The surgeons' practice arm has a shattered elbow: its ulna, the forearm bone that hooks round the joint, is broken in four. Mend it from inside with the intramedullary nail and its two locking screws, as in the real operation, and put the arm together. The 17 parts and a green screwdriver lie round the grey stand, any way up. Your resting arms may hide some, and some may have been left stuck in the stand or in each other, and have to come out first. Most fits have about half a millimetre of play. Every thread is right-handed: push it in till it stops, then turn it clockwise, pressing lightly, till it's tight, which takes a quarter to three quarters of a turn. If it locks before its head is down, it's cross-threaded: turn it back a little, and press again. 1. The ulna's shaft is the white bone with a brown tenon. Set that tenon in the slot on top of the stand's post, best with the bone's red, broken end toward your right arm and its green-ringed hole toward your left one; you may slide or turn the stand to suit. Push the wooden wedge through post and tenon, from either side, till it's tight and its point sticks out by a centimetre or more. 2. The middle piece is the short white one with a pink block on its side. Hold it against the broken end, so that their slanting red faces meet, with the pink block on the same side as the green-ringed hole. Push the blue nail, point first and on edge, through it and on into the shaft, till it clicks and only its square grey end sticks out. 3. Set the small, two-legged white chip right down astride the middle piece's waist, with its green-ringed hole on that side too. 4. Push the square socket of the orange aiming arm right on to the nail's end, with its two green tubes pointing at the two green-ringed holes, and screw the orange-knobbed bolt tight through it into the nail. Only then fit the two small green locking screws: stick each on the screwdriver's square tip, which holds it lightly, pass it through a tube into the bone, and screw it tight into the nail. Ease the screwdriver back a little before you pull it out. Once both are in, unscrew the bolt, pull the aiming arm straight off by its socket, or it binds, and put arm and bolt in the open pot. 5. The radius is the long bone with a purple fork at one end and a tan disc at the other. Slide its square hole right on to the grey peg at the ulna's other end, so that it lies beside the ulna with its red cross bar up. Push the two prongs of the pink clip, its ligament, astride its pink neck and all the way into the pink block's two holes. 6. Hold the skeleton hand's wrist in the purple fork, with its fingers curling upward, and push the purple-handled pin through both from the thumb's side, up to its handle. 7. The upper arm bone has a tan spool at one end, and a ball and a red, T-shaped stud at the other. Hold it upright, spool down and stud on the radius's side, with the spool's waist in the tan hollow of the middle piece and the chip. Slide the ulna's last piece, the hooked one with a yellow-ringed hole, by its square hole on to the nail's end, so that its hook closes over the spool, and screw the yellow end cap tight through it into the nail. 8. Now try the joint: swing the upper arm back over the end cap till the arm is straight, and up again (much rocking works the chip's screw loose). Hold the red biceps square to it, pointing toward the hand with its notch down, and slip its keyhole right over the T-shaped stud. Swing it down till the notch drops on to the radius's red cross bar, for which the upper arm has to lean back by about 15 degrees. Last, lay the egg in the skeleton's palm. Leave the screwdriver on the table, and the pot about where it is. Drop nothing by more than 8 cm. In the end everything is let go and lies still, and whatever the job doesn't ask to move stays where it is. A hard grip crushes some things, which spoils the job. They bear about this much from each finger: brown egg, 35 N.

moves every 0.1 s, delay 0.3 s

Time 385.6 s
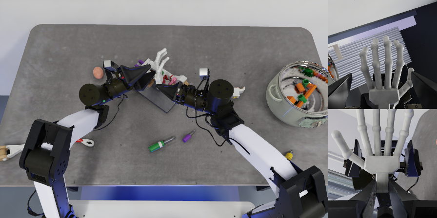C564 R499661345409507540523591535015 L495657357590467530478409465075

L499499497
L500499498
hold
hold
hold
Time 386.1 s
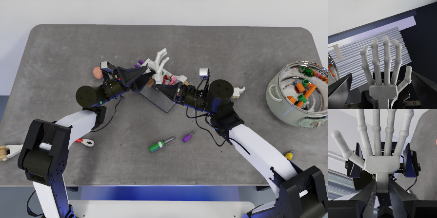C564 R499661345409508540523591535015 L493658356590467530478409465075

R504500507503504497490 L498499501503498503500
R508499514506508494490 L497498503507495505500
R519498529513515488490 L493496506513489510483
R528496539518520482490 L490497509518485514483
R537497543520523476490 L486497511522482519474
R542498541520524471490 L485500511524481522483
R547499537518523467490 L487505508522483524488
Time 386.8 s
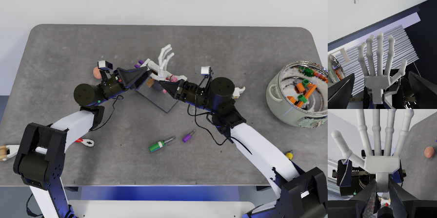C564 R503661351414512550536584541015 L492656356590471532488412454064

R550499534516522465490 L489510505520485525500
R549500527512520464490 L495521501512490525500
R547502521510518463490 L501529497506493525500
R527510510505511465490 L505536492500496524500
R509517503501506467490 L507538488497498522500
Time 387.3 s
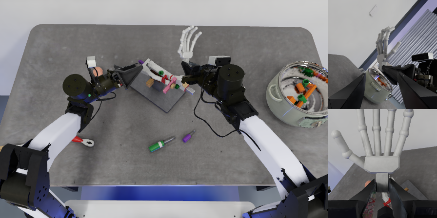C564 R523659367446527580581543540015 L486656358588487546528435429041

R482528491497498469490 L504531489497499517500
R467534484495494471490 L502523491498500513500
R462534478495492473490 L500512496499500507500
R464531477496492474490 L500505499500500503500
R475522482498494480490
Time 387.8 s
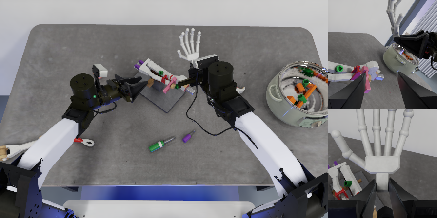C564 R526667368472544585594494534015 L488669353586515549549447431041

R483515487499495486490
R494505495500499493490
hold
R502497502
R501497502
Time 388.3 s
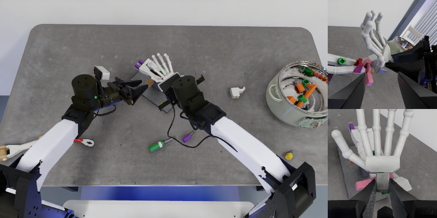C564 R512679359477557579582467548015 L488671353586519548550448431041

R501497502
R501498502
hold
hold
hold
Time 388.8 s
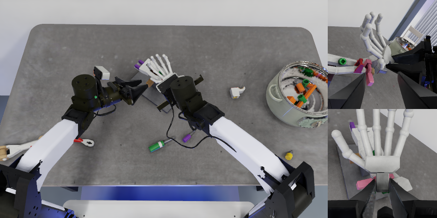C564 R512678359478557579581466547015 L488671353585519549551449431041

L504500503
L507501505
L512502507
L513502508
L512502508
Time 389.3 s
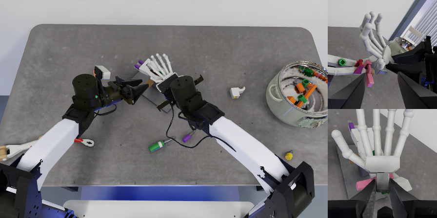C564 R512678359479557579582466547015 L488671353585519549551449431041

L507501505
L505501504
L506500504
L507501505
L507501505
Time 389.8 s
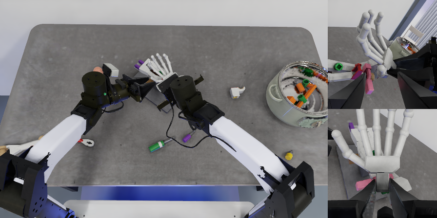C564 R512678359479557579582466547015 L493672356585519548551449430041

L504501503
L503501502
L503501503
L503501502499499500460
L501500501499499500460
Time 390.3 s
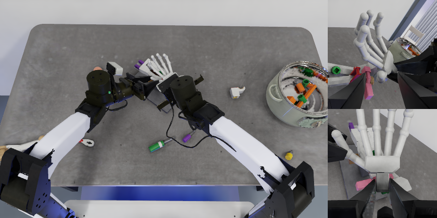C564 R512678359479557579582466547015 L496673358585519548551450430041

L500500501499499499474
L500500500499500499491
L500500500499500499491
L500500500499500500491
hold
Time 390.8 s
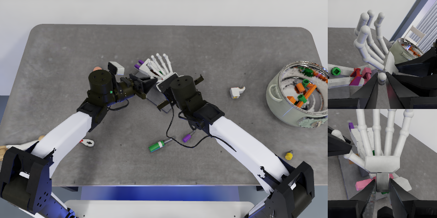C564 R512678359479557579582466547015 L497673358585520549552450431010

hold
hold
hold
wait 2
R500500499500500500514
R500500500500500500514
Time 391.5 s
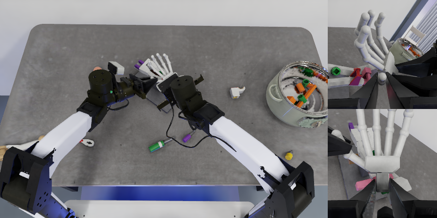C564 R512678359479557579582466547015 L497673358585520549552449431010

R500500500500500500512
hold
hold
hold
hold
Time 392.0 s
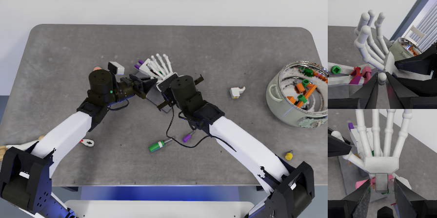C564 R512678359479557579582466546028 L497673358585520549552448432009

R501498496
R501495493
R503494484500499498500
R504497478498498495500
R502507472496495487500
R500516468495492479500
R498528464493488470500
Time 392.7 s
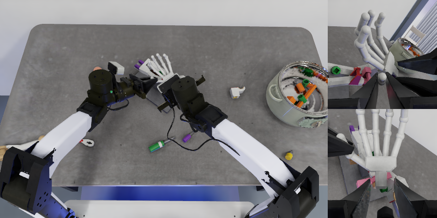C564 R513675356478556580582465546028 L497673358585520549552449432009

R499532463492486464500
R502531464493483461500
R504525465494482461500
R506519466495481462500
R507516466495480462500
